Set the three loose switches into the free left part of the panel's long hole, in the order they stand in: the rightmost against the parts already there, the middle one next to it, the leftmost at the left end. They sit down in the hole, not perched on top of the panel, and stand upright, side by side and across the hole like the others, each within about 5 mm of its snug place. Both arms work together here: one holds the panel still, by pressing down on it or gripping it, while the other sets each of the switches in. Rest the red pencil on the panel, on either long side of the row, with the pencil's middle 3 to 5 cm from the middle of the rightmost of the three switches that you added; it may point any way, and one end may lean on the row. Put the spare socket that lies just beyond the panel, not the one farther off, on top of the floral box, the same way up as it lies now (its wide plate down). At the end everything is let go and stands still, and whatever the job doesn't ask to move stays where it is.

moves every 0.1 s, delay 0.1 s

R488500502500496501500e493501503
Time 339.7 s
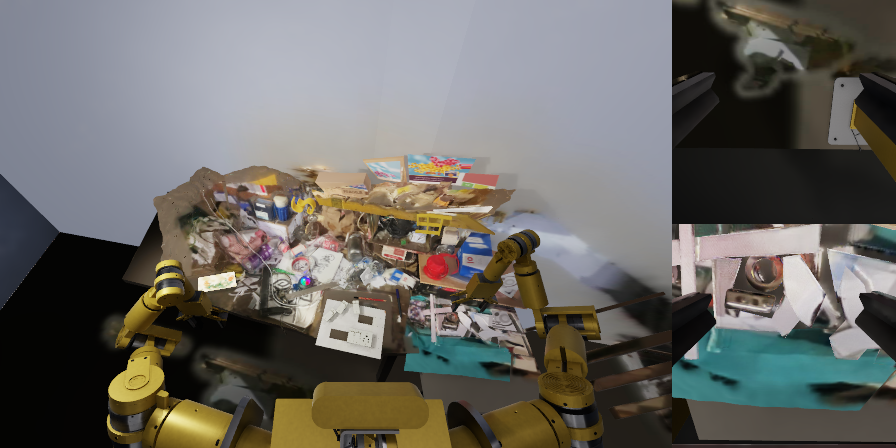C549 R626778382499600498600501500092e660725346 L391774365499600501600501499092e354727338

R460498506501485504500e477501511
R429493509503474507500e458499519
R414487508504469507500e448495522
R419483505505470505500e449490520
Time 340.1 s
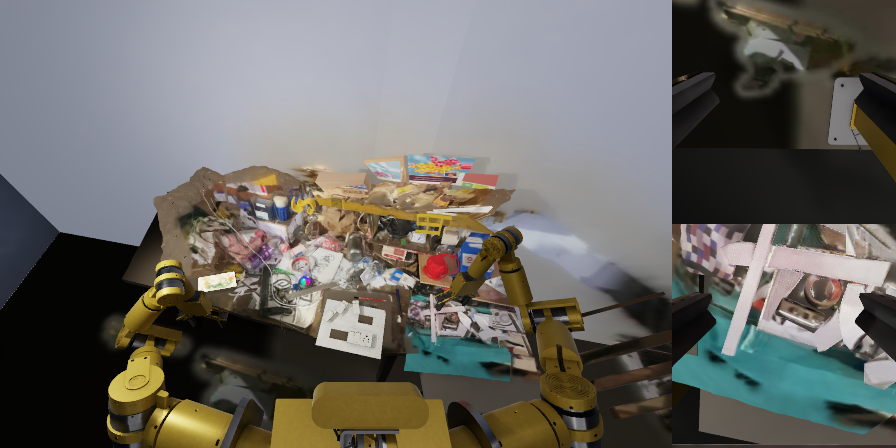C549 R606776385493600500596507528092e650724351 L391774365499600501600501499092e354727338

R445486502504480503500e464491513
R477493500502493501500e485496505
R496499500
hold
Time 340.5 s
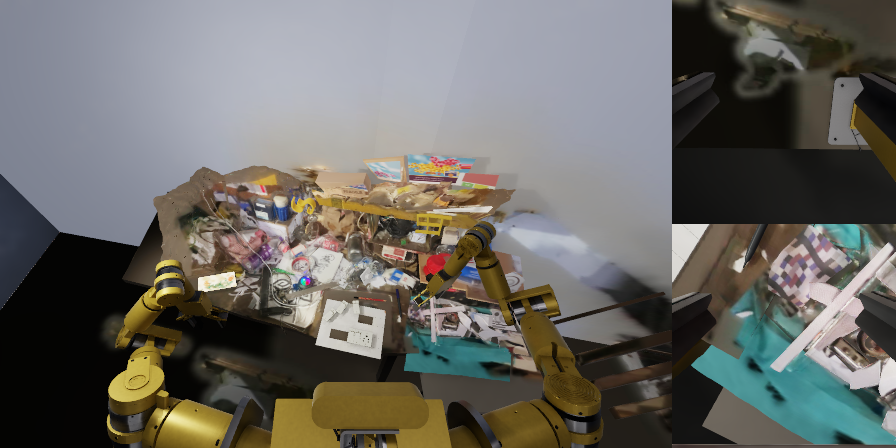C549 R586771386489599502586508551092e637722356 L391774365499600501600501499092e354727338

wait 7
R488503500501495501500e493501501
R459510500503484502500e478504501
R429516497506472502500e461506501
R413516491509466503500e452506499
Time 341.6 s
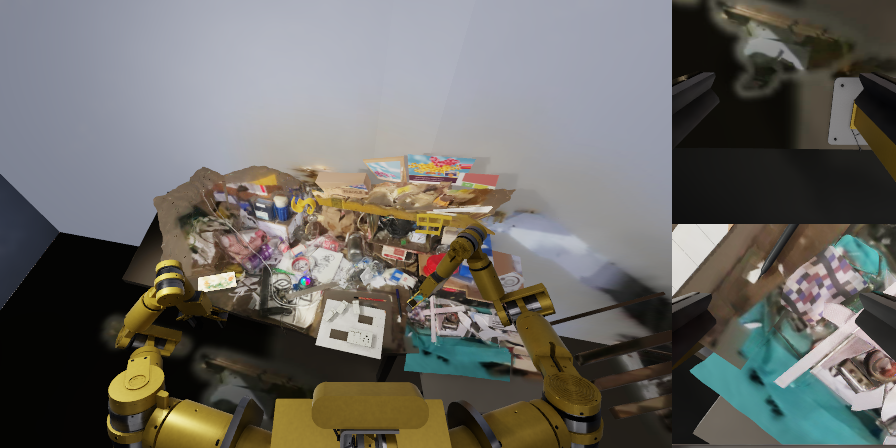C549 R576775387487599505576507564092e632723356 L391774365499600501600501499092e354727338

R417512486510468503500e455505496
R442507487506479502500e468503497
R475501492502492501500e485500499
R495499497
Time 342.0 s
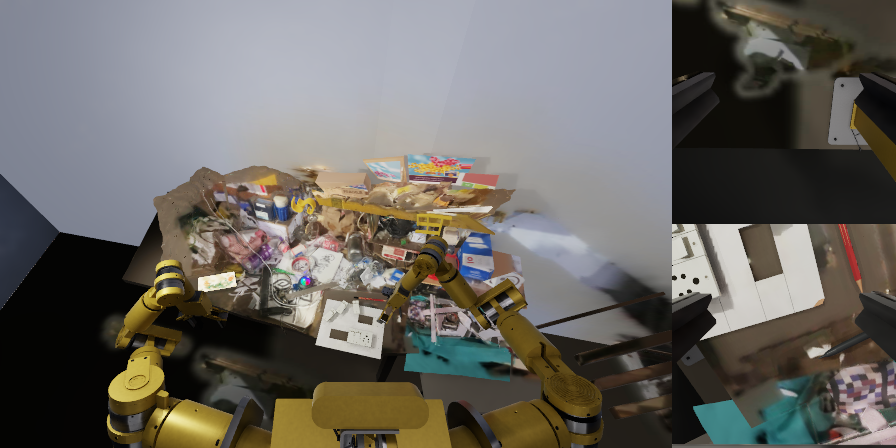C549 R548779383481598510547500588092e617725355 L391774365499600501600501499092e354727338

hold
hold
hold
R498501502500499500500e499499500
R495502508500497500500e497497501
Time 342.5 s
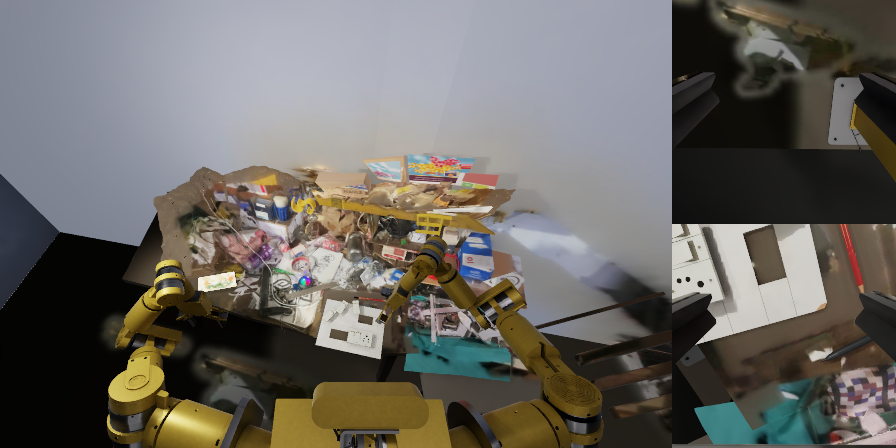C549 R547779383481598510546500589092e616725355 L391774365499600501600501499092e354727338

R492504514499494501500e496495502
R490506519499492501500e494494503
R490507524500491501500e493492503
R490509526500489502500e492491503
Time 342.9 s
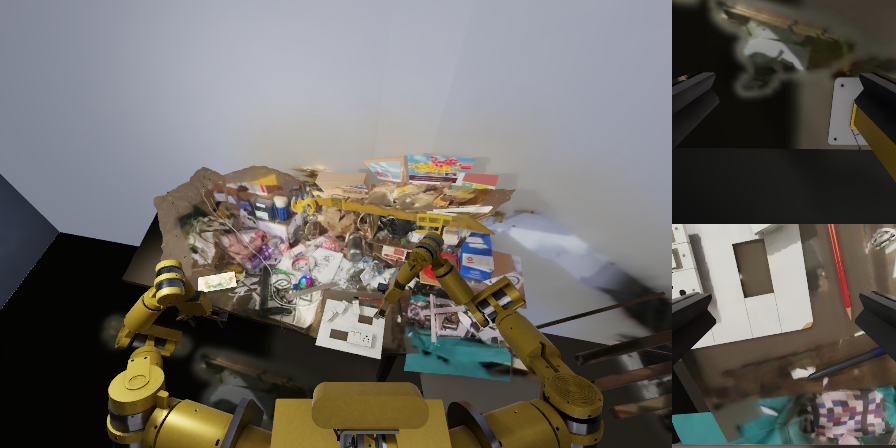C549 R544781390479598508536500593092e614723356 L391774365499600501600501499092e354727338

R492511526500489502500e492491503
R494513525500490501500e491490503
R496513523500491500500e491490503
R498511518501492500500e493492502
